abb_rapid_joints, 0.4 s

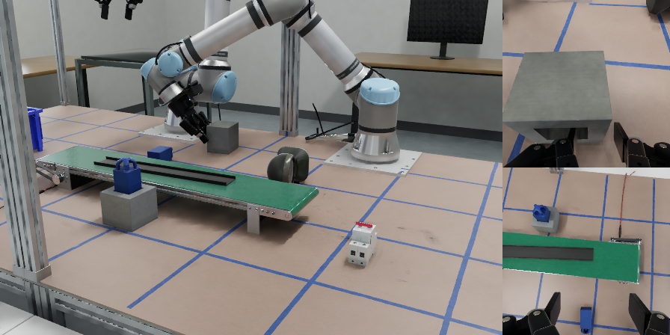R joints 93 -99 89 -98 -89 -2, 495 -216 445, 29 3 -96, 8 -100 0, 74. L joints -154 -133 -75 -103 102 -167, 168 -152 46, -9 67 -74, 99 13 -1, 44. Camera 1584 780 505, -83 -45 -32, -48 88 0
T_ROB_R: MoveAbsJ [92.7,-99.0,89.2,-98.2,-89.0,-2.1], vmax, fine, tool0;
T_ROB_R: g_MoveTo 74.3;
T_ROB_L: MoveAbsJ [-153.7,-132.8,-75.2,-102.9,102.3,-166.9], vmax, fine, tool0;
T_ROB_L: g_MoveTo 44.2;

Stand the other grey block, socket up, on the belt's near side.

T_ROB_R: MoveAbsJ [92.7,-99.3,89.4,-97.9,-89.0,-2.0], vmax, fine, tool0;
T_ROB_R: g_MoveTo 74.0;
T_ROB_L: MoveAbsJ [-153.4,-132.5,-75.7,-102.7,102.1,-167.0], vmax, fine, tool0;
T_ROB_L: g_MoveTo 3.6;
